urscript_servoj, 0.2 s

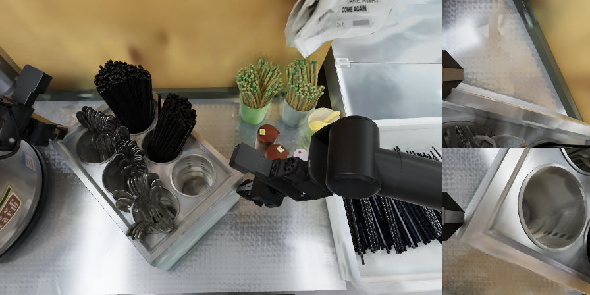R joints -66 -39 79 -116 -75 61 -7, 369 4 170, 14 49 -86, 94 -33 -3, 0. L joints -71 71 -74 -85 56 55 -26, 520 456 204, 39 -17 -90, -47 -88 -4, 0. Camera 155 62 864, 43 -1 -90, -1 -100 0
servoj([-1.1486, -0.6892, 1.3747, -2.0304, -1.3076, 1.0646, -0.1211]) # right
rq_move(255) # right
servoj([-1.2461, 1.2334, -1.2864, -1.4777, 0.9848, 0.9603, -0.4531]) # left
rq_move(255) # left

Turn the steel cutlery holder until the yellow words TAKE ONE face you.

servoj([-1.1994, -0.6867, 1.3937, -1.9904, -1.2074, 1.0207, 0.0093]) # right
servoj([-1.2258, 1.2769, -1.2901, -1.5334, 1.0217, 0.9691, -0.4540]) # left
